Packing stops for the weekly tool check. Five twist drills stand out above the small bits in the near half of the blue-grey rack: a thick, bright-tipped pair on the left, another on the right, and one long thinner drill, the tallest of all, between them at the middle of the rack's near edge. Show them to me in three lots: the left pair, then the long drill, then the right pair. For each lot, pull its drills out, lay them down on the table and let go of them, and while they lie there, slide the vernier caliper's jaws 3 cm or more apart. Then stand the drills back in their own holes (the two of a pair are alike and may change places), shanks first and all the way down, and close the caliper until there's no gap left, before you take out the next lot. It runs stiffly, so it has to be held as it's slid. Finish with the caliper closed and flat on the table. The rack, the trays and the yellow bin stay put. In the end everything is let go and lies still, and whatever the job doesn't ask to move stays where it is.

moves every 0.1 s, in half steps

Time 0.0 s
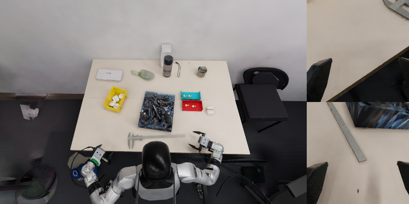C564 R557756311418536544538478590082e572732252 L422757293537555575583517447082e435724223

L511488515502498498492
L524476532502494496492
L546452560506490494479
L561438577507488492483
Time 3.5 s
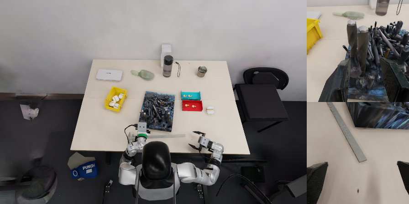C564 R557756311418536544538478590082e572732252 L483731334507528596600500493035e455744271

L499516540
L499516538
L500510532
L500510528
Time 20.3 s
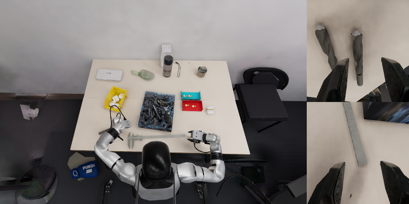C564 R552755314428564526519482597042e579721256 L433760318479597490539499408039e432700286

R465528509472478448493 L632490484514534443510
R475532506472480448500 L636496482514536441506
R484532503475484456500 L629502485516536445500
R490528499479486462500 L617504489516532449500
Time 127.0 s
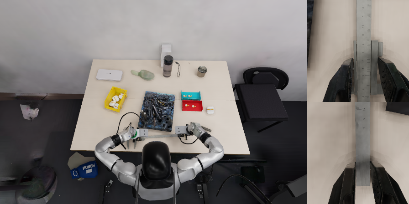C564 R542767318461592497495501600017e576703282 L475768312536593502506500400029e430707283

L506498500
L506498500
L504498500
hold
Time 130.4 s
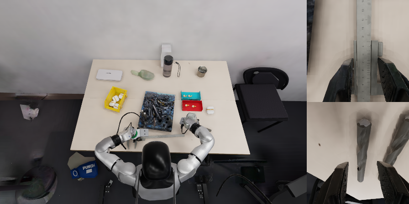C564 R568760325531594486540501592034e565700295 L476767312537593502506500400029e430707283

hold
hold
hold
hold
R500508500
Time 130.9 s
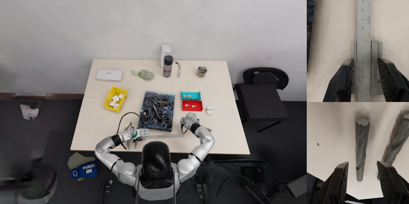C564 R568760325531594486540500592034e565700295 L476767312537593502506500400029e430707283

R500516500500502500500
R500526500
R500532500
R498532498
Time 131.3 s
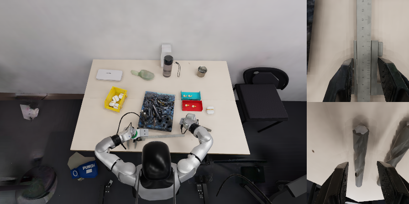C564 R569764326533593486540500592034e564703296 L476767312537593502506500400029e430707283

R498528498
R498520498
R498516498
R498510496500504504466
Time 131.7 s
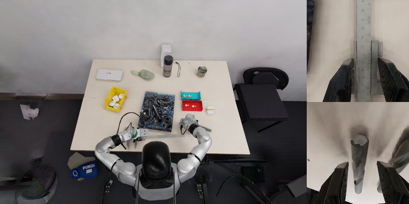C564 R569767326532594486540499592027e563705296 L476767312537593502506500400029e430707283

R498506496500504504466
R498504496498502502480
R498504494498502502485
R498504494498502502485
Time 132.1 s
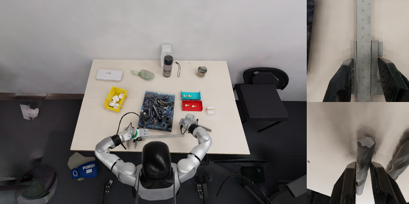C564 R568767326532594486541499591016e563705296 L476767312537593502506500400029e430707283

R498504494498502502485
R498502496
R498500496
R500488496
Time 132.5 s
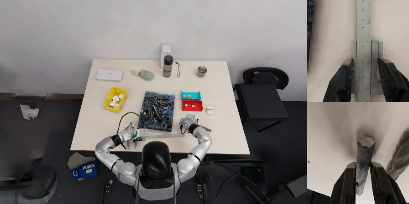C564 R568767326531594486542500591016e564704296 L476767312537593502506500400029e430707283

R498474496
R494446502506500504490
R489424509513502511490
R473408512524506528490
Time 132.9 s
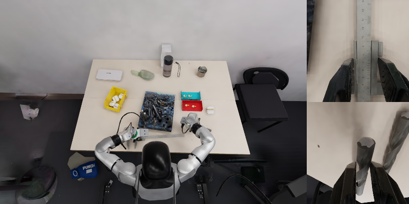C564 R568758325526596488544499590016e567699293 L476767312537593502506500400029e430707283

R455400517531510542490
R440396522538510551490
R436394525540510553490
R432400527542510553490
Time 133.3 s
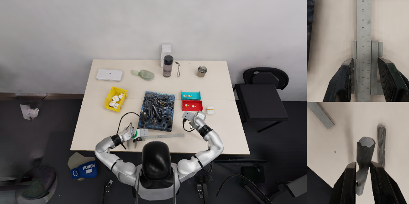C564 R560741328498600507553495585016e573692285 L476767312537593502506500400029e430707283

R430402529544510553490
R424412529544510555490
R424418529542512555490
R416424530542512555490
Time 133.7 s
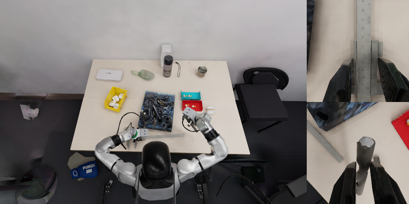C564 R551730331473592529561493579016e576690280 L476767312537593502506500400029e430707283

R413428532544512555490
R409432533544510555490
R407430535548510556490
R404430545548512556490
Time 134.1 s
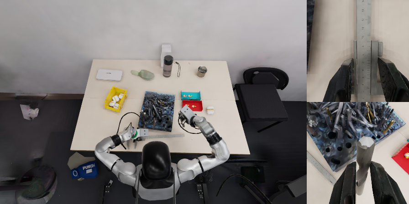C564 R535722337450568553570497571016e578694277 L476767312537593502506500400029e430707283

R402432551548512556490
R409444560543510549490
R423460563535510539490
R446474552522508522490
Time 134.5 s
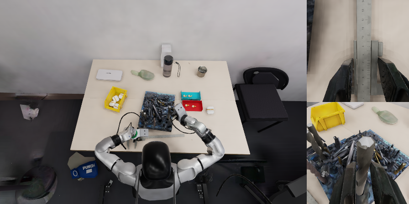C564 R519717345437541566573504568016e576702282 L476767312537593502506500400029e430707283

R469488542515506509490
R490498529510506501490
R495510518508502501490
R497508512508502501490
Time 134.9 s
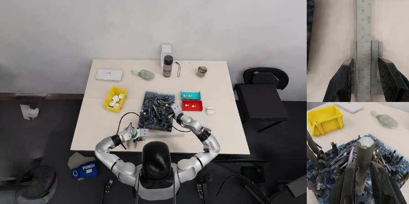C564 R516720349438539568575503567016e573706286 L476767312537593502506500400029e430707283

R499508508508502503490
R498500506508500503490
R500494506508500501490
R498486504508500503490
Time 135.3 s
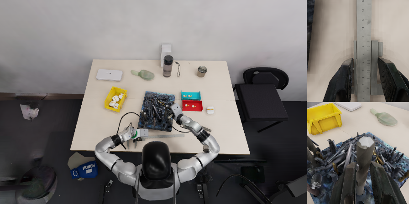C564 R516723350438539569575503566016e573708285 L476767312537593502506500400029e430707283

R498486504508500503490
R498484504508500503490
R496480504508500503490
R496482504508500501490
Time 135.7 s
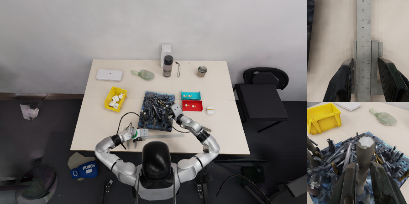C564 R516723350439539569575503566016e573708285 L476767312537593502506500400029e430707283

R496482504506498502490
R496482504506498502490
R498484504
R502490504
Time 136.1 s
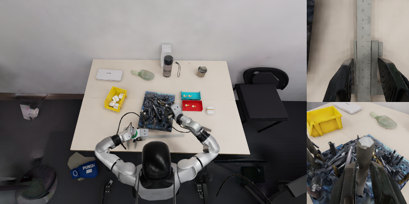C564 R516722350438537569575502566016e573708285 L476767312537593502506500400029e430707283

R502496502
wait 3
R502506500
R502512498
R502514498
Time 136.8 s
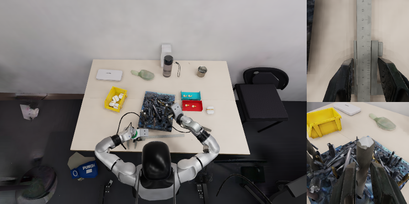C564 R516722351438535570575501566016e573708285 L476767312537593502506500400029e430707283

R502518496
R500520496
R498520494
R496514496
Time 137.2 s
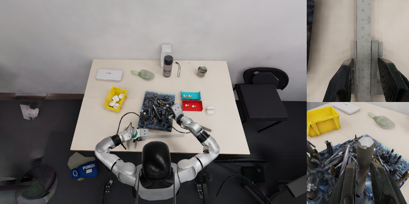C564 R517723351438535570576501565016e574709284 L476767312537593502506500400029e430707283

R496510496
R496510494
R498508496
R498508496
R498508496
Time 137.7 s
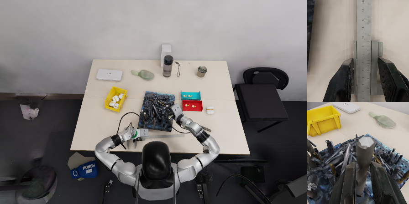C564 R517724350438536570575502566016e574710284 L476767312537593502506500400029e430707283

R498510496
R498512498
R500512500
R500510500
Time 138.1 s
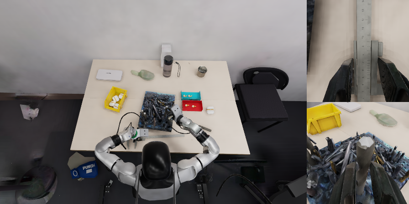C564 R516726350438536570575502566016e574710284 L476767312537593502506500400029e430707283

R500512500
R500516500
R500514500
R500516502
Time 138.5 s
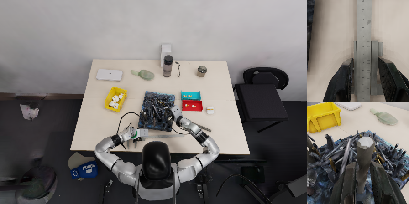C564 R516728350438536570575502566016e574712284 L476767312537593502506500400029e430707283

R500516502
R502516502
R504516502
R502516502
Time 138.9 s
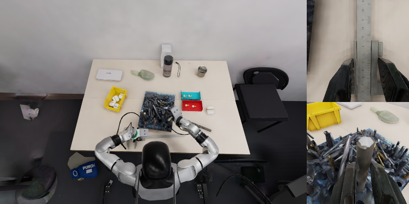C564 R516730350438536569575502566016e573713283 L476767312537593502506500400029e430707283

R502514502
R502514500
R502516500
R502514502
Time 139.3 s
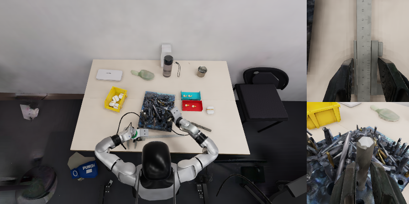C564 R516733350438536569575502566016e573714283 L476767312537593502506500400029e430707283

R500514502
R502516502
R502516500
R502516500
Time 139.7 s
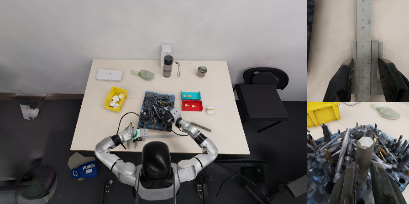C564 R516736350438536569575502566016e573715283 L476767312537593502506500400029e430707283

R500516500
R500514502
R502516502
R502520500
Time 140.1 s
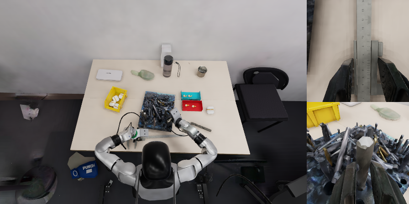C564 R516737350437534570575501566016e573716283 L476767312537593502506500400029e430707283

R502522498
R500500500500500500490
R500500500
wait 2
R500502500500500500523
